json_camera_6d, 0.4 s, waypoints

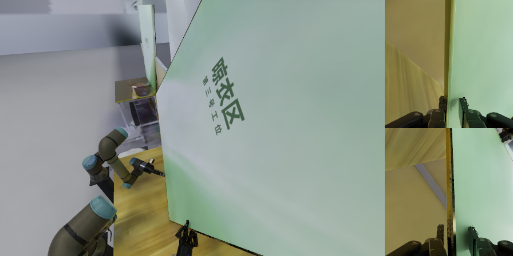R -12 545 785, 20 -52 83, -78 -60 -19, 31. L -239 395 1149, 92 31 -23, -12 -35 -93, 18. Camera 1195, 0 -78 -62
{"right": {"position": [-0.012, 0.545, 0.785], "rotation": [-0.594, 0.611, 0.523, -0.780, -0.597, -0.189], "gripper": 0.031}, "left": {"position": [-0.239, 0.395, 1.149], "rotation": [0.368, -0.885, 0.286, -0.116, -0.349, -0.930], "gripper": 0.018}}

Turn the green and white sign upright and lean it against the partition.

{"right": {"position": [-0.012, 0.545, 0.785], "rotation": [-0.596, 0.612, 0.521, -0.780, -0.597, -0.191], "gripper": 0.020}, "left": {"position": [-0.239, 0.395, 1.149], "rotation": [0.368, -0.884, 0.287, -0.116, -0.350, -0.930], "gripper": 0.006}}
